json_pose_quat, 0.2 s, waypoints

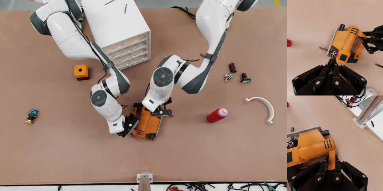R 726 -60 45, 22 31 -92, 81 -58 0, 25. L 611 86 132, 0 1 -100, 6 -100 -1, 10. Camera 868 15 1010, -34 -1 -94, 1 100 -1
{"right": {"position": [0.726, -0.060, 0.045], "rotation": [0.089, -0.872, -0.448, -0.174], "gripper": 0.025}, "left": {"position": [0.611, 0.086, 0.132], "rotation": [0.005, -1.000, -0.030, -0.002], "gripper": 0.010}}

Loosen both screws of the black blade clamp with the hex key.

{"right": {"position": [0.725, -0.060, 0.045], "rotation": [0.087, -0.871, -0.452, -0.171], "gripper": 0.000}, "left": {"position": [0.617, 0.086, 0.130], "rotation": [0.001, -0.969, 0.247, 0.001], "gripper": 0.000}}
